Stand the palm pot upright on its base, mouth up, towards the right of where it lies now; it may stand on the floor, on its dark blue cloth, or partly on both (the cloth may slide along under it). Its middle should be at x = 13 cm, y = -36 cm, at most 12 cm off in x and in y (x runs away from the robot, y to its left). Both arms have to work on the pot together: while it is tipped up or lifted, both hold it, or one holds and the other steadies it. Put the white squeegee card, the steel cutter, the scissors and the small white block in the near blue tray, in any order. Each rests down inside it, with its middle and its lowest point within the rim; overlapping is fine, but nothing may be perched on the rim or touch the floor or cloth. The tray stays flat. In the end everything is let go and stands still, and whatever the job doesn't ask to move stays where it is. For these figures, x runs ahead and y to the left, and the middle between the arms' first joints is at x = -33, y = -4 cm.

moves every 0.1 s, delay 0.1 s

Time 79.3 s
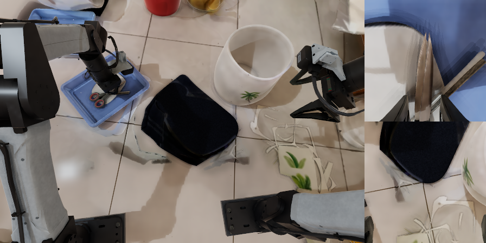C572 R572592295454589499528515595098 L442649325501600495569496428029

L483444487506493501500
L478451478505490501506
L472460472503487501506
L469469466502486501505
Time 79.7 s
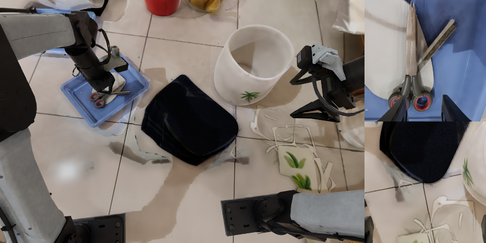C572 R572592295454589499528515595098 L438639319501600496573497432035

L470473466503486501500
L471476465504486502500
L471478465504486502500
L470481464504486502506
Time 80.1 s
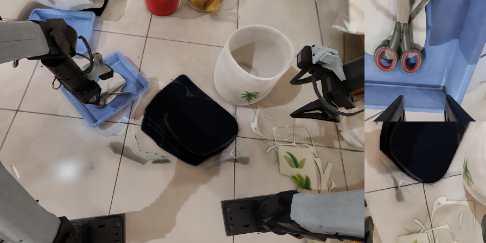C572 R572592295454589499528515595098 L431635307501600496580497441037

L470483464503486502506
L470485463503486502506
L471485464503486502500
L471486463503486502500
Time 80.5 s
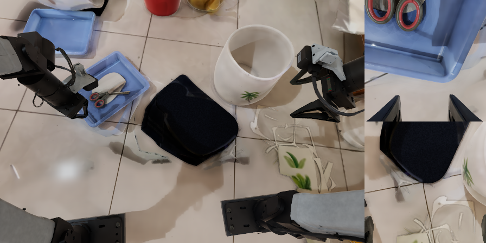C572 R572592295454589499528515595098 L423634293502600496588497452045

L472486463503486502500
L472487462503487502505
L473487462503487502505
L473488462503488503505
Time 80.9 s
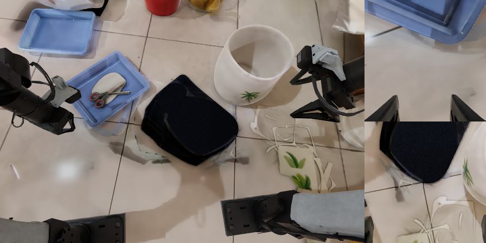C572 R572592295454589499528515595098 L415632281502600496594497465050

L474489461503488503500
L474489461503489503505
L474490460502489503500
L474490461502490503500
